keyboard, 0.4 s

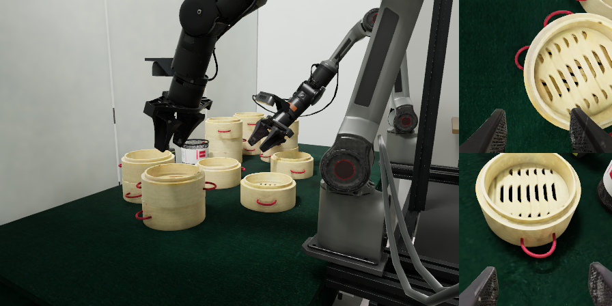R 84 190 971, -71 65 -26, -41 -8 91, 65. L -109 113 602, -35 92 19, 50 1 87, 43. Camera 289, 0 22 98, 100 0 0

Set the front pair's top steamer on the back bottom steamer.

R> a13 f8 s4 k2 q3 x1 L> d1 f1 x1
